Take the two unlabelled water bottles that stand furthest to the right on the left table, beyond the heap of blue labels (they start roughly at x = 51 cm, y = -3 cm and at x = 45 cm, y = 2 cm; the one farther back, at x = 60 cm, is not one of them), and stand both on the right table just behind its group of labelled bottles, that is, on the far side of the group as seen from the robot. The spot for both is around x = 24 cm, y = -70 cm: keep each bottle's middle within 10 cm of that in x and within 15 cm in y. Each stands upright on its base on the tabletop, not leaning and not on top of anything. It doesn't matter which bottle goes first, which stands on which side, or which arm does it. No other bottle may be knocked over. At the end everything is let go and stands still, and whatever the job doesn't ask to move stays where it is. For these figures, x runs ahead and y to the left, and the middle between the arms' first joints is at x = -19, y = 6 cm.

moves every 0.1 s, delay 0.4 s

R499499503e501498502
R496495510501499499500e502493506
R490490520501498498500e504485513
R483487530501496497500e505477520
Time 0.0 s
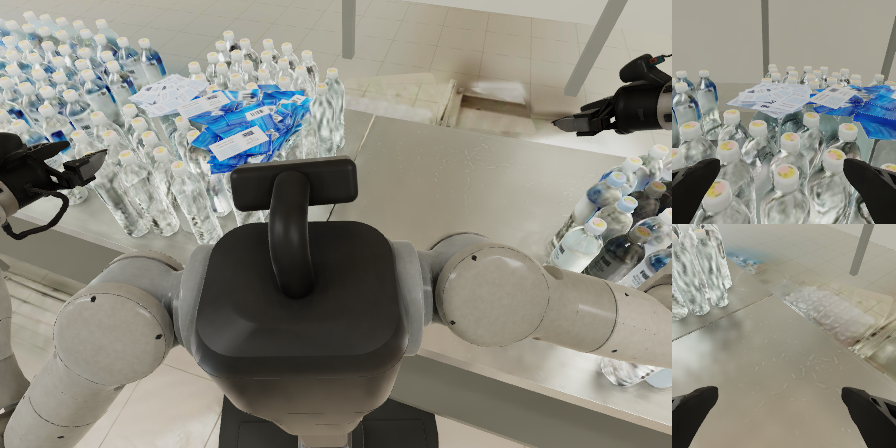C551 R608614403458560568585500553083e607615300 L383614389532526591594499467083e388644274

R476485539501495496500e504471527
R469485547500495496500e502467534
R460485553500495496500e498465540
R450489557500494496500e493465545
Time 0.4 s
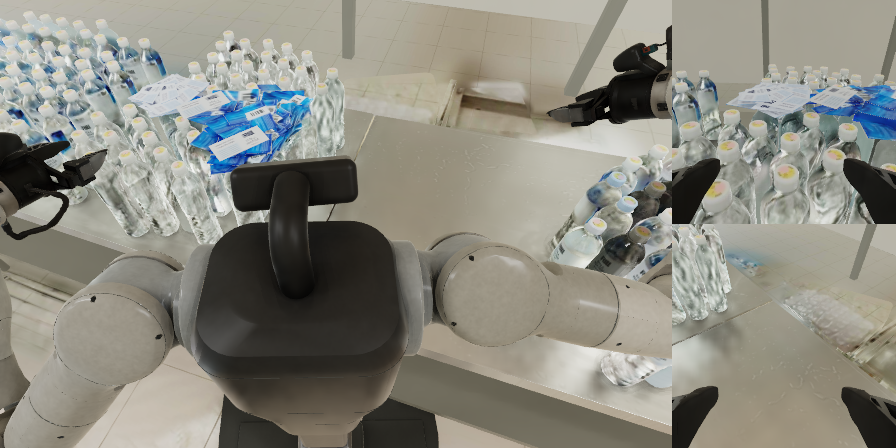C551 R605611409457559568584498555083e608611304 L383614389532526591594499467083e388644274

R441493559500494497500e487466549
R433500559499495498500e481468552
R426507557498495499500e475473554
R420514553498496499500e469478555
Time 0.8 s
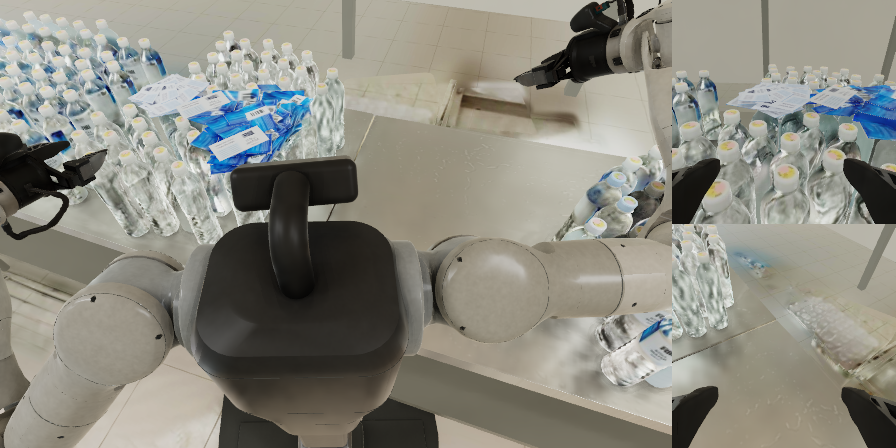C551 R590603429455560566579493560083e608598318 L383614389532526591594499467083e388644274

R417521548497497500500e464483552
R416527540496497500500e460488550
R419531533495498500500e458493545
R422532525495499500500e458497539
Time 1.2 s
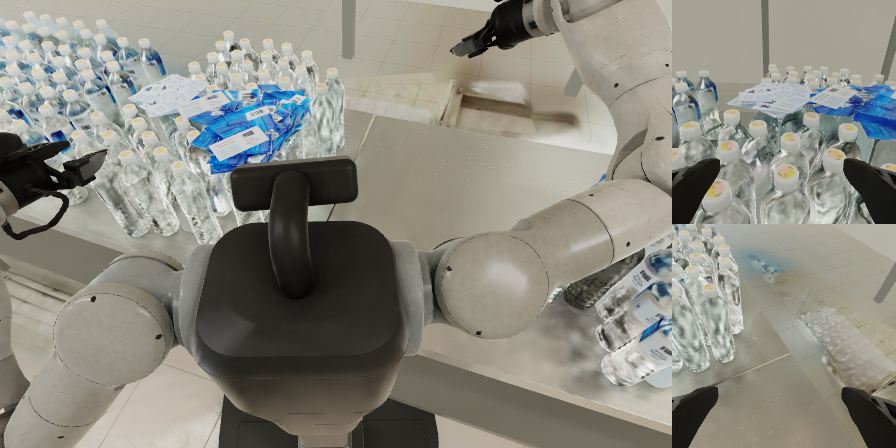C551 R562602454452561563575491566083e600586339 L383614389532526591594499467083e388644274

R429533518496499500500e460501533
R438531511496499500500e464503526
R450527507496500500500e470504520
R463520504e477504514
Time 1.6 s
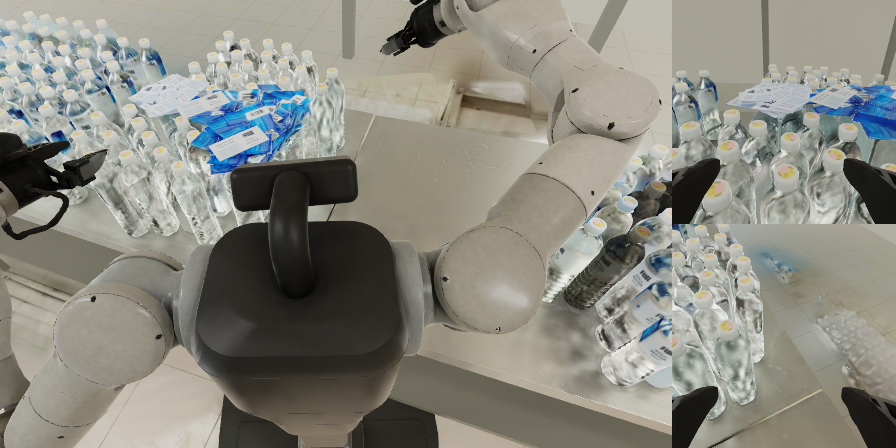C551 R531610468449563558573495569083e586581357 L383614389532526591594499467083e388644274

R479513502e487503507
R493506501e495501503
hold
hold
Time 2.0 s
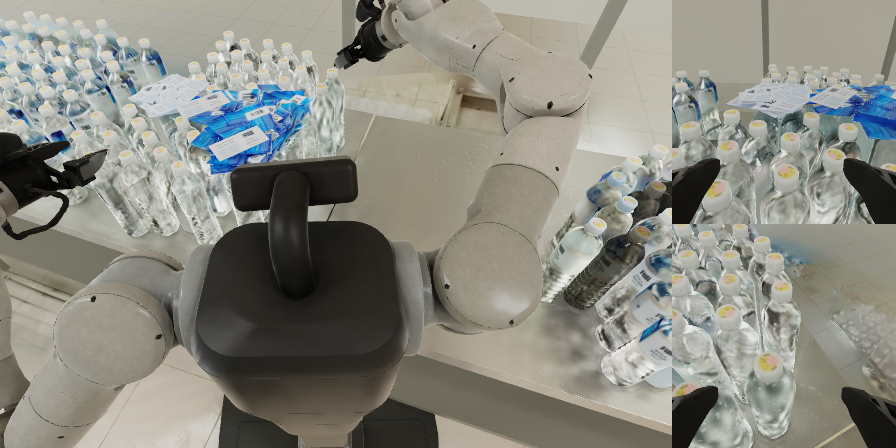C551 R503623474448566554572499569083e570581368 L383614389532526591594499467083e388644274

hold
hold
R495511507499500500467
R490522515499500500467
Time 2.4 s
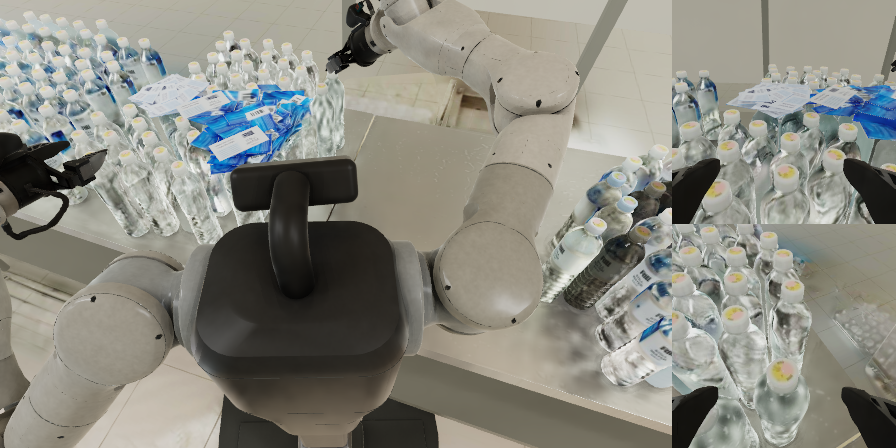C551 R500625474449567554572499569083e568582370 L383614389532526591594499467083e388644274

R486529518499500500479
R487525517500501500495e472506511
R489519513e475503508
R497510507500500498460
R501502503500500500460
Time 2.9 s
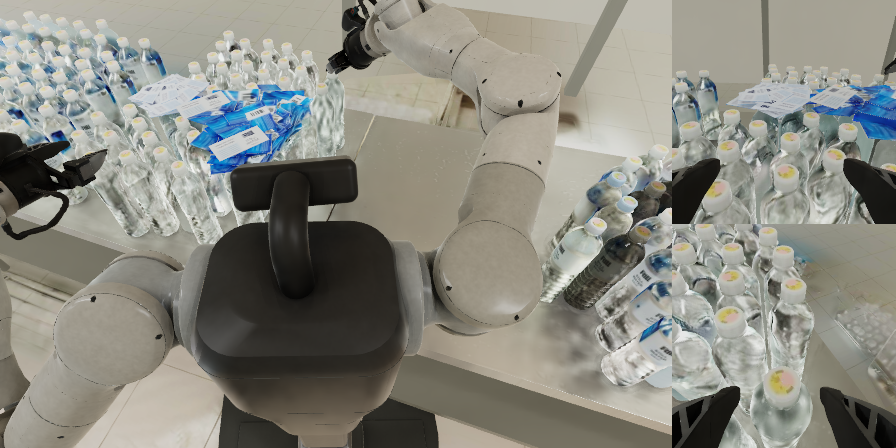C551 R497630478448567554572500570053e563584373 L383614389532526591594499467083e388644274

R501501501500500500463
R500501500500500500471
R500501500500500500471
R500501500500500500471
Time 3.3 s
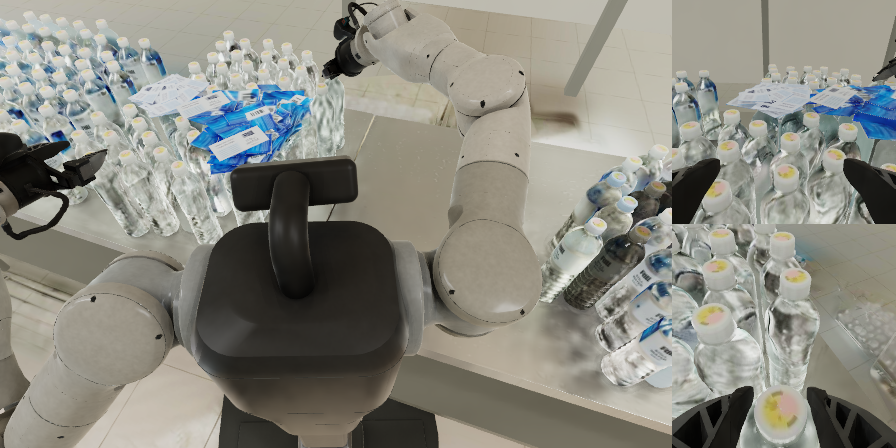C551 R493636482448567554572500569037e555586376 L383614389532526591594499467083e388644274

R501495500
R502489499
R511482497
R518475496
R514478499
R503487501
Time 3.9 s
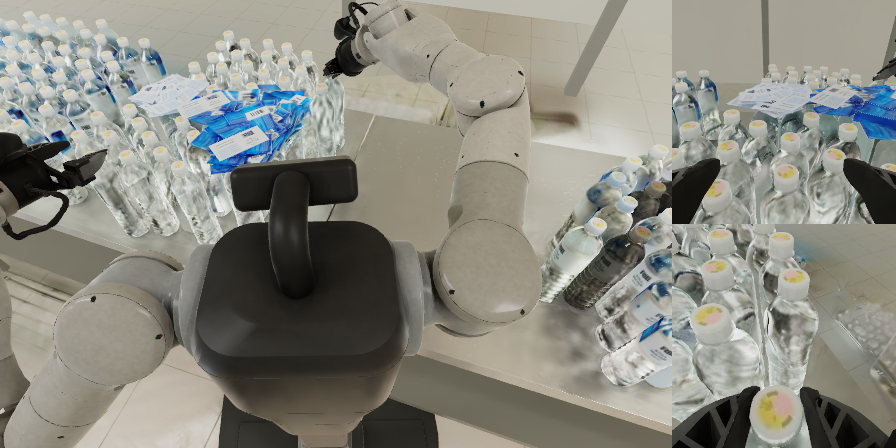C551 R493636482449567553572500569029e556585375 L383614389532526591594499467083e388644274

R497493500
R498493501
R499493501
R499493501
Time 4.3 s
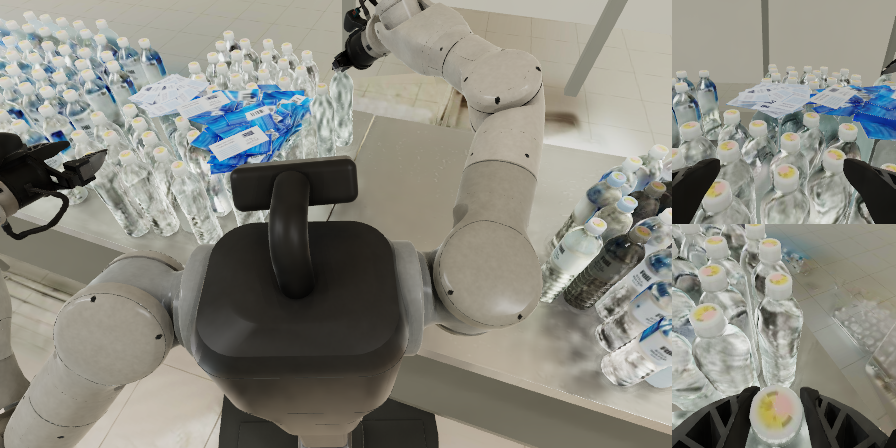C551 R499631481449568554573500569029e559583374 L383614389532526591594499467083e388644274

R499494501
R499496501
R499497500
R500498500
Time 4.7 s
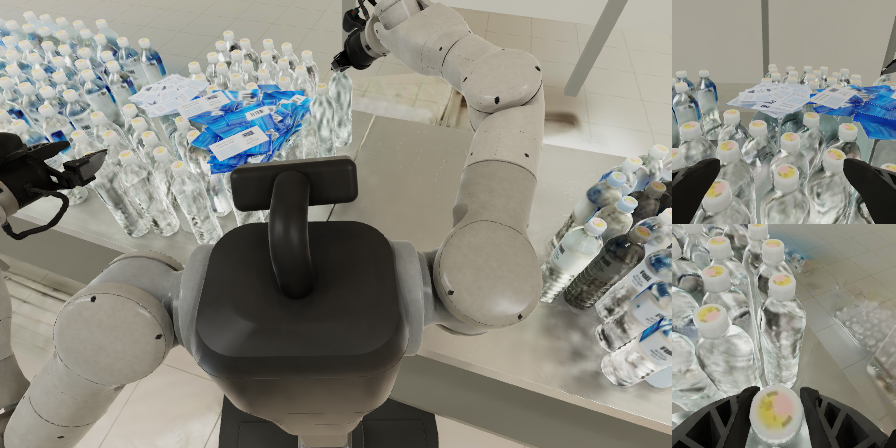C551 R498631481449568553572500569029e559583374 L383614389532526591594499467083e388644274

hold
hold
hold
R503501501500501500490e500499500
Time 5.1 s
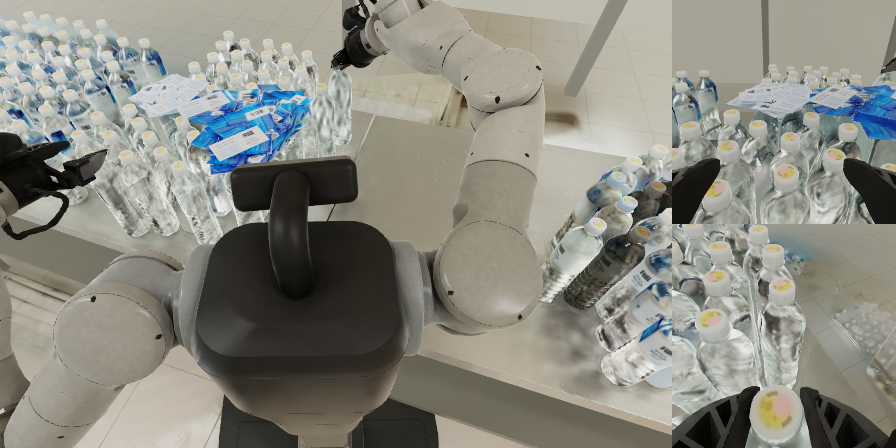C551 R498630481449567553572500569029e559582374 L383614389532526591594499467083e388644274

R513502504499503499490e502498499
R529504507499506498490e505496497
R545506510499509497490e509494495
R560506511499512497490e513493493
R573506511499515497490e515492492
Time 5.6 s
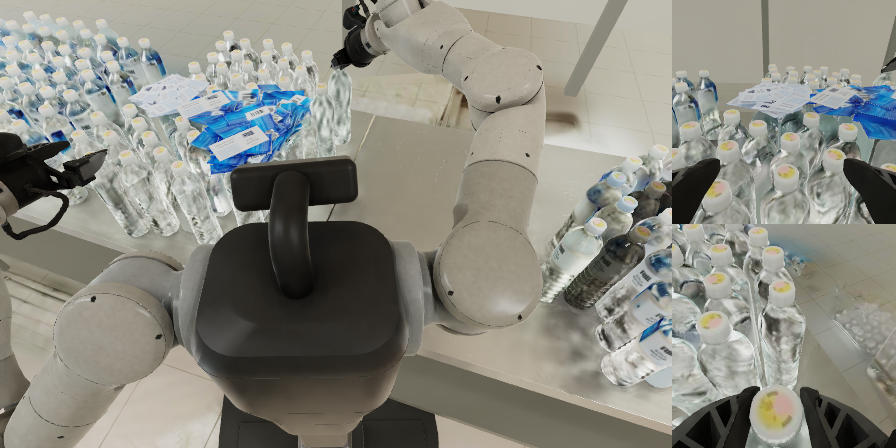C551 R499630481449567554573500569029e559582373 L383614389532526591594499467083e388644274

R586505511499517497490e517491490
R596505507499519496490e517490489
R607502503499521497490e519490487
R616500496500523497490e521490485
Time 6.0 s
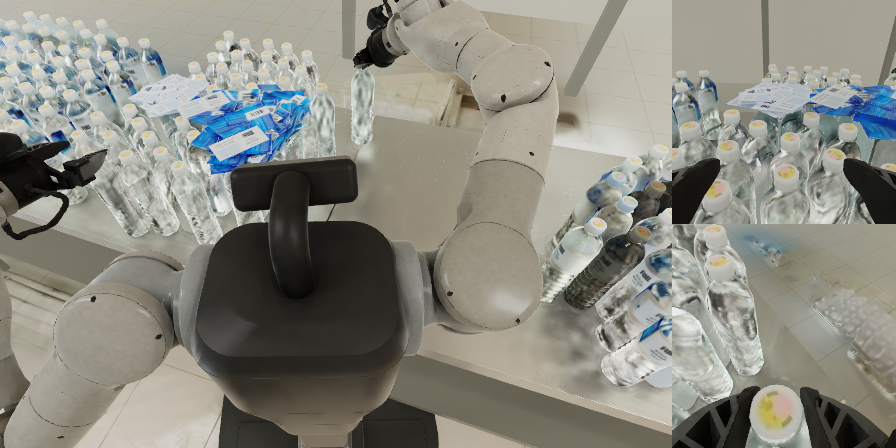C551 R517632484458569559581500558029e563580371 L383614389532526591594499467083e388644274

R622498489500525497490e522491483
R624497480500525498490e522492482
R624496472501526499490e521493481
R624495464501526498490e521494480
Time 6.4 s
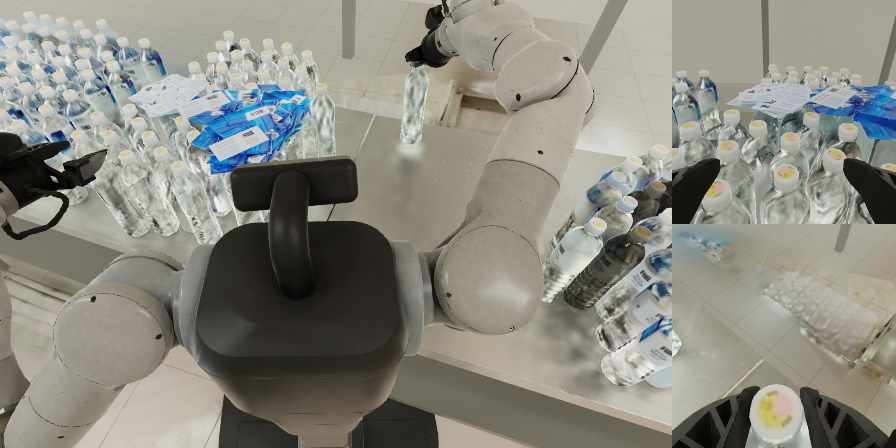C551 R556633486477571567594499534029e570576366 L383614389532526591594499467083e388644274

R620495456501526498490e520495480
R613496450502525499490e519496480
R604497445502524499490e518497480
R594498442501522499490e516498481
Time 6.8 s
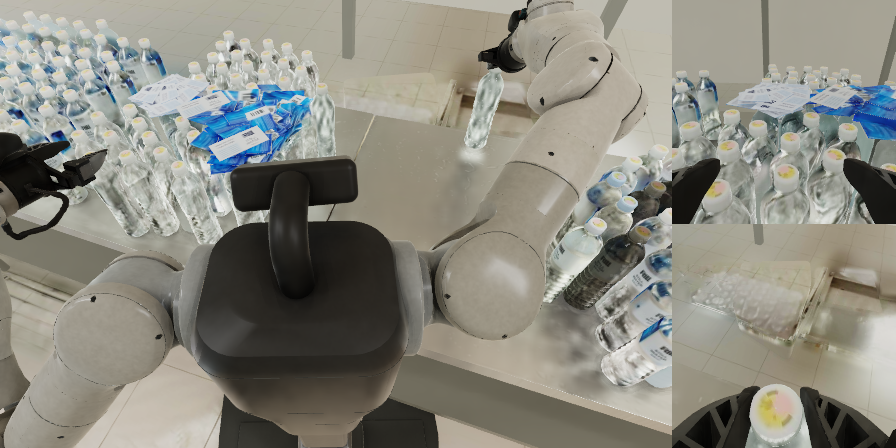C551 R604632477502570571600498499029e579573359 L383614389532526591594499467083e388644274

R583498443501520499490e514500483
R571498447501518499490e512500485
R559498452501515499490e510501487
R546498460501512499490e508500489
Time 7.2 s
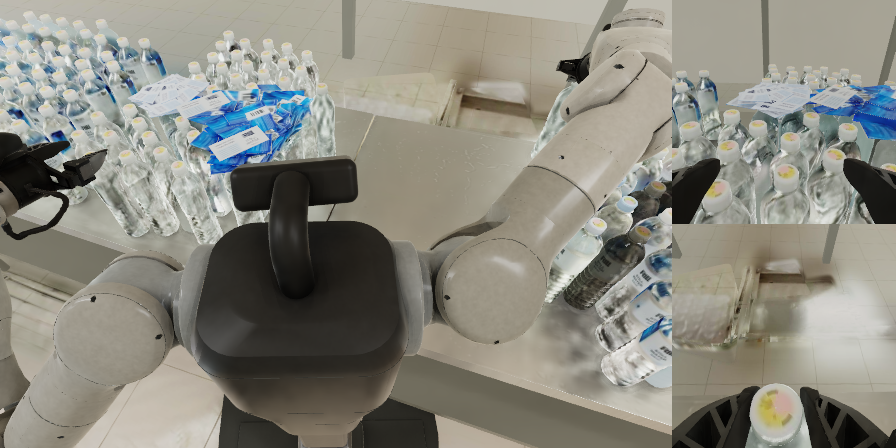C551 R647632457526569568593499464029e587572351 L383614389532526591594499467083e388644274

R533498470501509499490e505500492
R520498482500505499490e503500496
R509498493e501500499
R503498498
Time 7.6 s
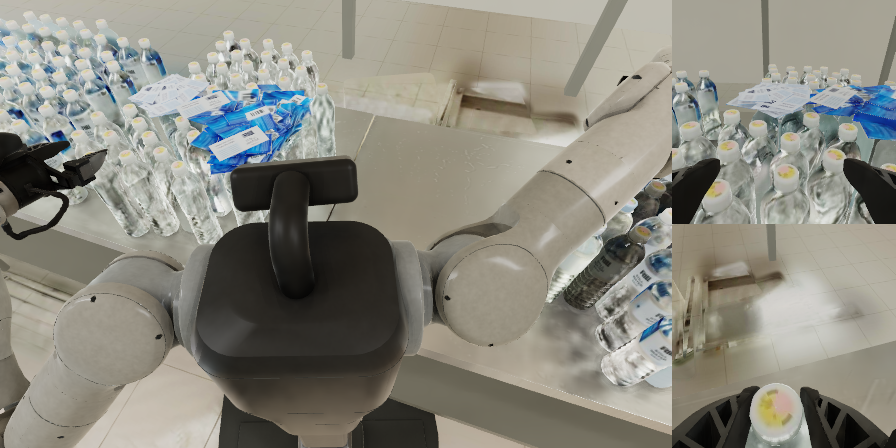C551 R671632438540568562584501445029e591572345 L383614389532526591594499467083e388644274

hold
hold
hold
hold
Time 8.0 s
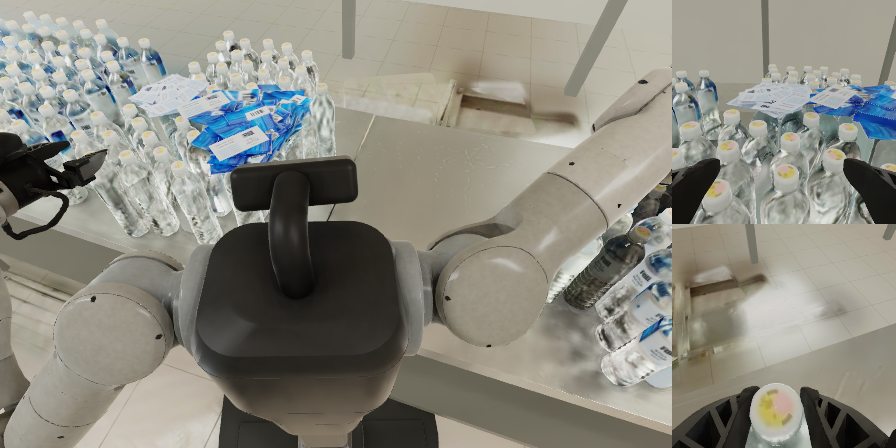C551 R680632430545567559579501438029e593572343 L383614389532526591594499467083e388644274

hold
R501505500
R501510500
R500512500
R500512500
R500509500
R500506500
R500503500500501500529
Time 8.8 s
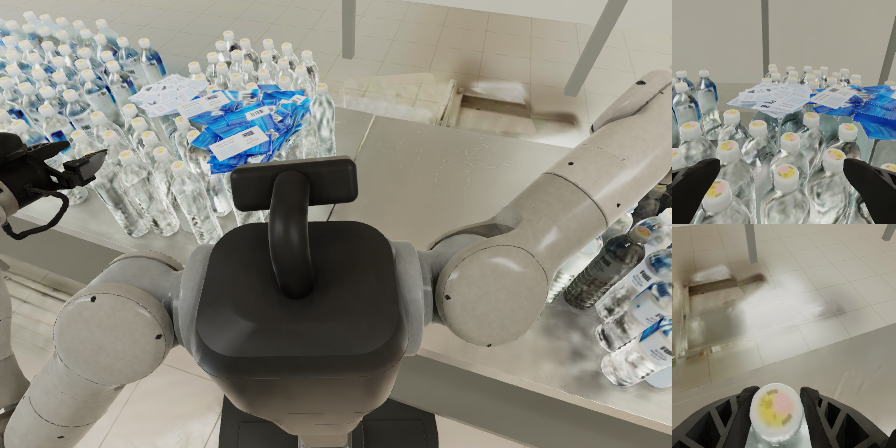C551 R680633430546567558579500438029e593573343 L383614389532526591594499467083e388644274

R500503500500500500529e503501496
R499502500500500500525e503501495
R499505498500501501507
R499505498
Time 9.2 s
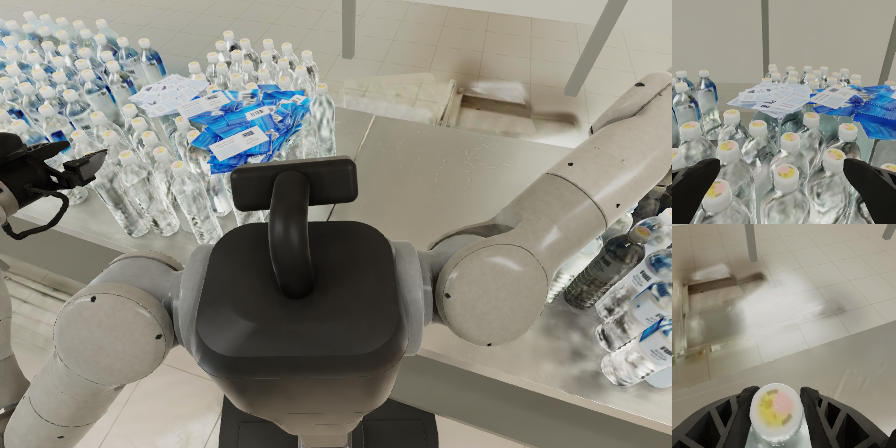C551 R680636430546567558579500438031e594574343 L383614389532526591594499467083e388644274

R499506497
R500505497
R500504498
R495491493
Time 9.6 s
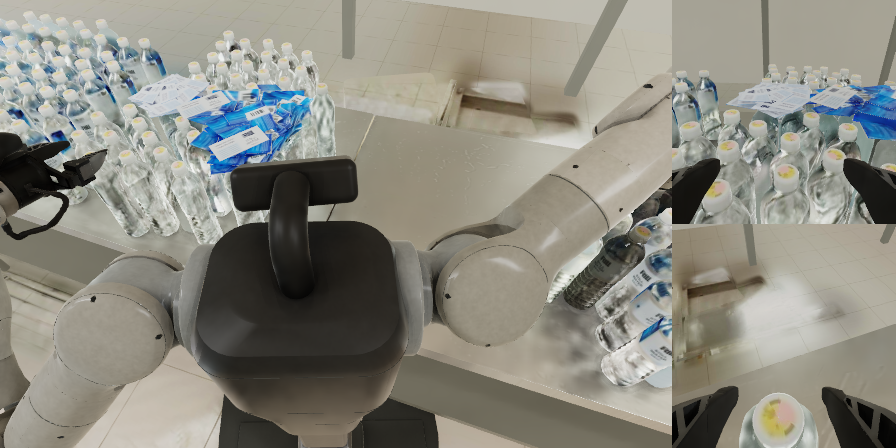C551 R681635431547566559578500438057e594574343 L383614389532526591594499467083e388644274

R490480487
R487468485
R486466484
R492478490
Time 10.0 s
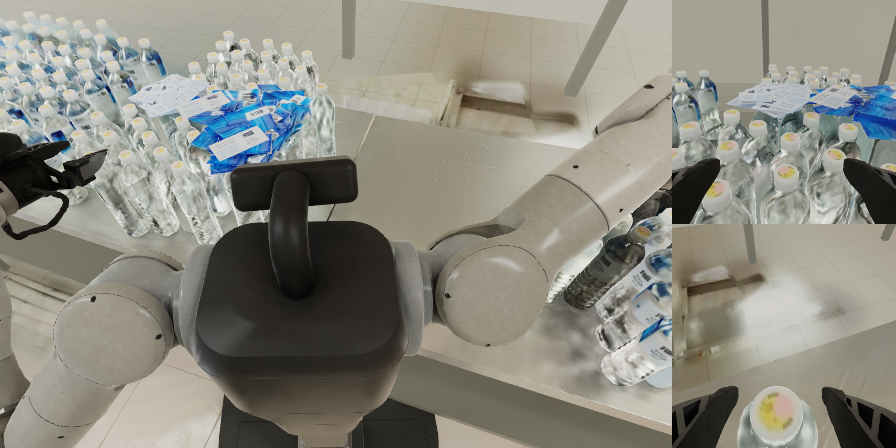C551 R680636430546567558578500438057e594573342 L383614389532526591594499467083e388644274

R497492496
R500502498
hold
hold
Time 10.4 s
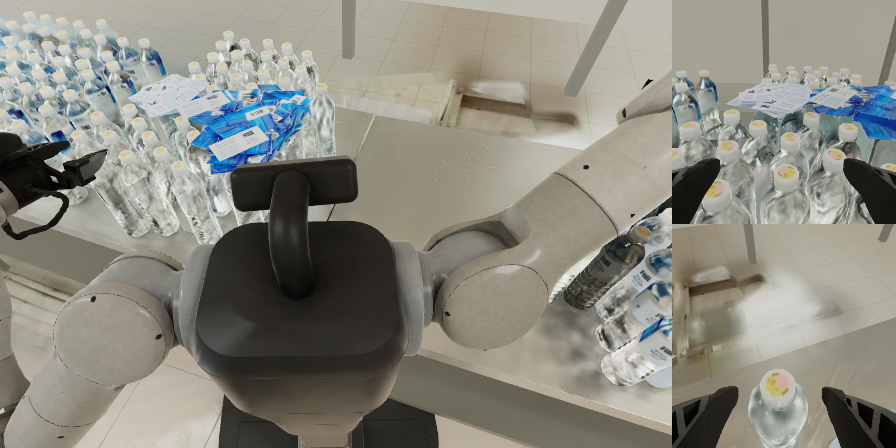C551 R676625424546567558578500438057e592563335 L383614389532526591594499467083e388644274

hold
R496499504500498500500e499499500
R483499515500495500500e497498503
R465498531500490500500e494497507
R444498546500485500500e491496511
R425498556500481500500e489496514
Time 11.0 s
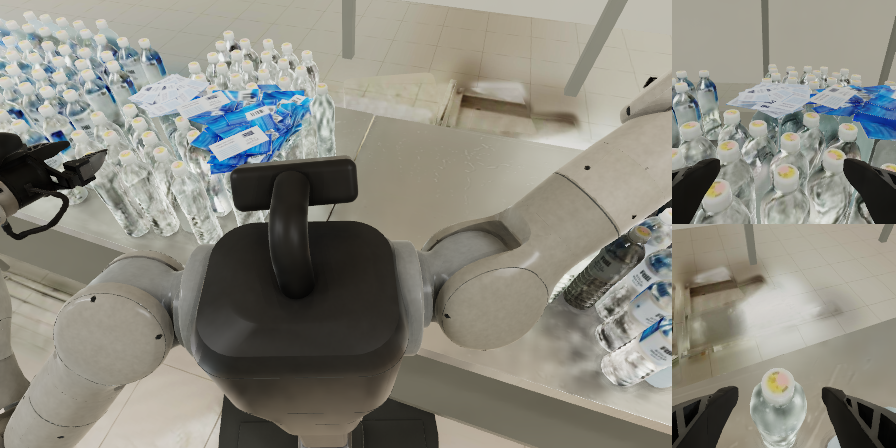C551 R675625424546567558579500438057e591561334 L383614389532526591594499467083e388644274

R406499562500477500500e487495516
R389500563500473501500e484496519
R373502559499470501500e482497521
R361504551499468500500e481498522
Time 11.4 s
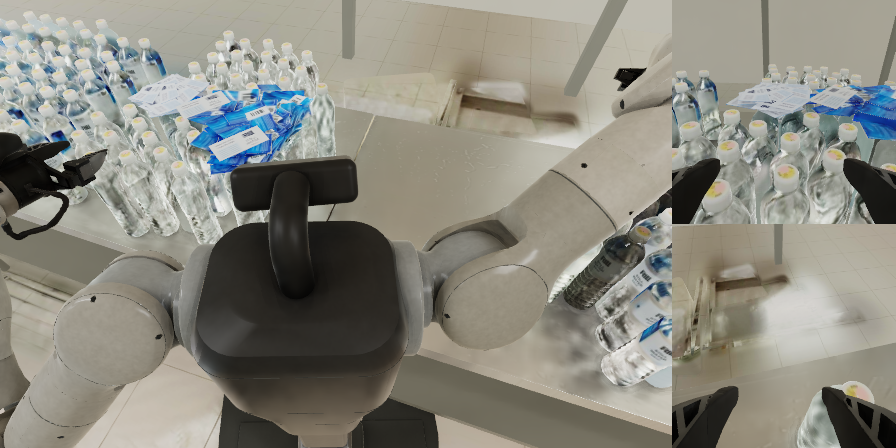C551 R659624437537567564587499451057e589560337 L383614389532526591594499467083e388644274

R351505541499467500500e480499522
R346506527499466501500e479500522
R345506512499466501500e479501521
R352506497499467501500e480502519
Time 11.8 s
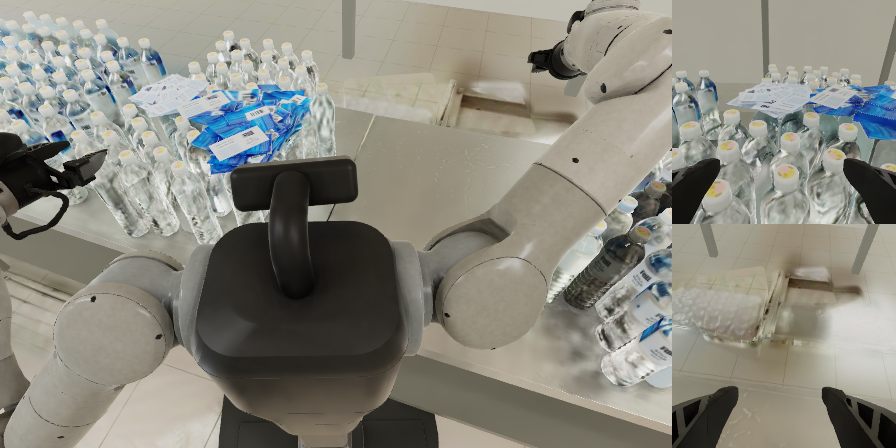C551 R614624461510568573599498487057e583558344 L383614389532526591594499467083e388644274

R361505485500469502500e481503518
R376503477500472502500e483504516
R393502472500475501500e484504514
R414500472500480502500e487503511
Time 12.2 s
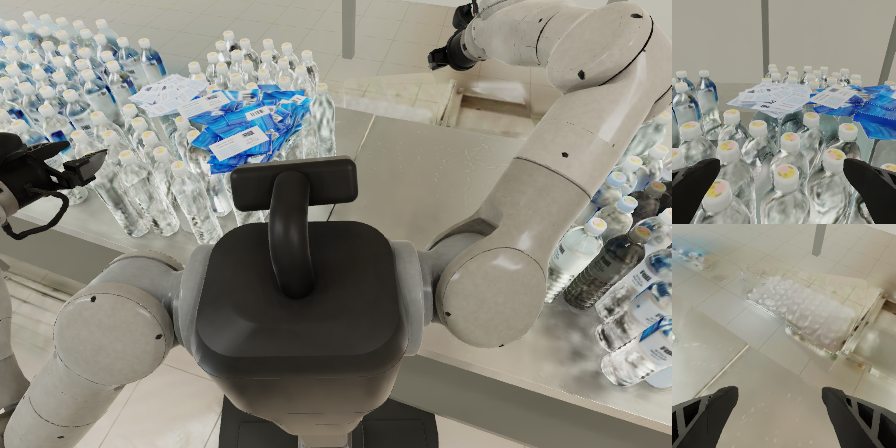C551 R554625471476569569594498534057e575558352 L383614389532526591594499467083e388644274

R438500476500485502500e491503508
R464500484500491501500e495502505
R484501493500496500500e497501502
R495501498
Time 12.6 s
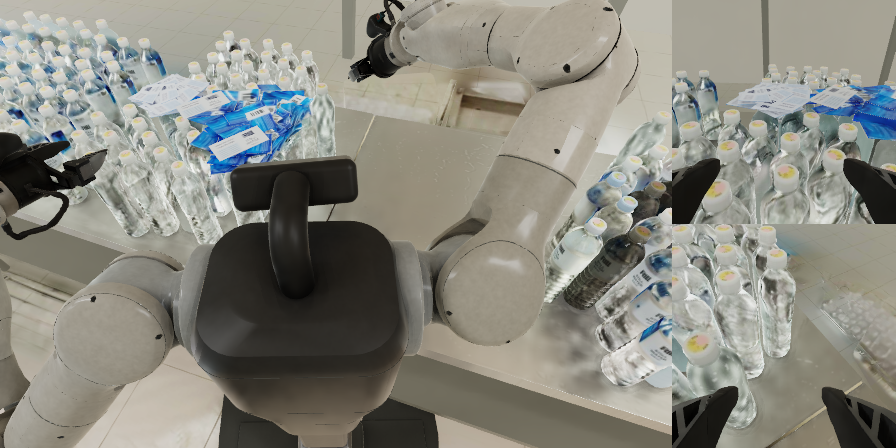C551 R507626462452568556575499566057e568559358 L383614389532526591594499467083e388644274

R498501499
hold
hold
R492510507500500500492
